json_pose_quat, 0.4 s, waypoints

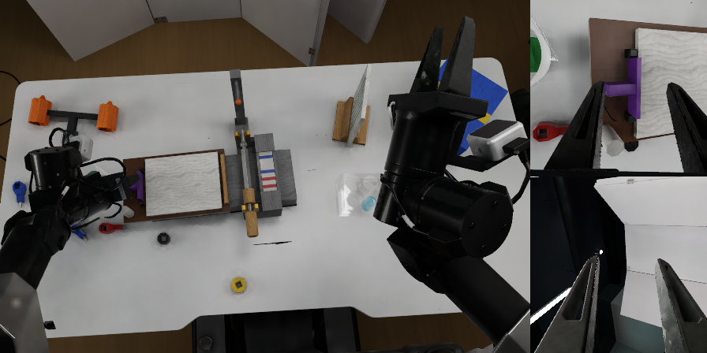R 402 -171 548, 87 -27 42, 46 11 -88, 40. L 409 290 129, 53 -27 -81, 4 -94 35, 51. Camera 159 29 895, 30 -2 -95, -6 -100 0
{"right": {"position": [0.402, -0.171, 0.548], "rotation": [0.580, -0.265, 0.468, -0.612], "gripper": 0.040}, "left": {"position": [0.409, 0.290, 0.129], "rotation": [0.163, 0.948, 0.069, 0.266], "gripper": 0.051}}

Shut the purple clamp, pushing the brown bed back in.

{"right": {"rotation": [0.579, -0.262, 0.472, -0.611], "gripper": 0.041}, "left": {"position": [0.406, 0.287, 0.096], "rotation": [0.161, 0.949, 0.072, 0.261], "gripper": 0.050}}
